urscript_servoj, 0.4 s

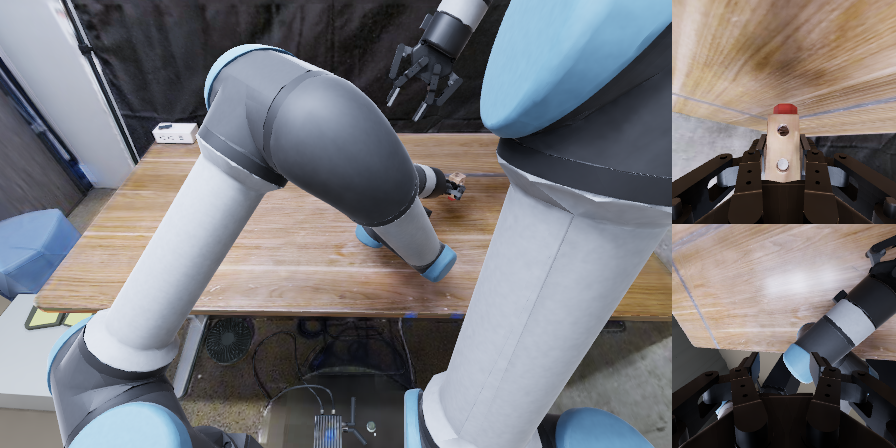R joints -189 -73 73 -69 -66 -2, 560 -102 339, -25 45 -86, -25 -88 -40, 50. L joints -228 -41 99 -208 -97 177, 608 -271 95, 49 -72 -48, 79 61 -11, 28. Camera -39 28 630, 69 1 -72, 1 -100 -1
servoj([-3.3024, -1.2812, 1.2754, -1.2125, -1.1525, -0.0375]) # right
rq_move(106) # right
servoj([-3.9836, -0.7163, 1.7196, -3.6347, -1.6870, 3.0806]) # left
rq_move(170) # left

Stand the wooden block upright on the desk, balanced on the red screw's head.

servoj([-3.3023, -1.2812, 1.2763, -1.2134, -1.1525, -0.0375]) # right
rq_move(105) # right
servoj([-3.9965, -0.6222, 1.6753, -3.6789, -1.6704, 3.1879]) # left
rq_move(254) # left
